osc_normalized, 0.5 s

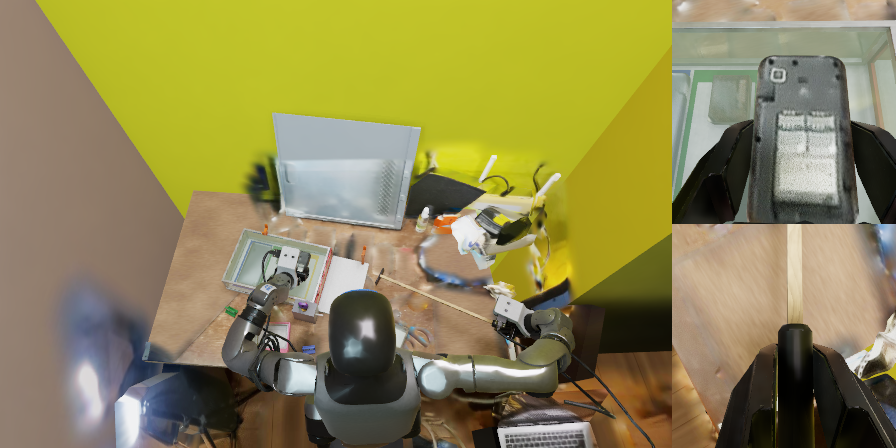R 137 -362 118, 23 39 -89, 86 -51 -1, 18. L 341 168 77, 68 -21 -70, -29 -96 1, 57. Camera -143 41 1156, 50 1 -87, -3 -100 -2

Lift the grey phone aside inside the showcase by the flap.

[0.000, 0.000, 0.000, 0.000, 0.000, 0.000, 1.00, 0.023, -0.014, 0.025, -0.010, -0.028, 0.001, 0.62]
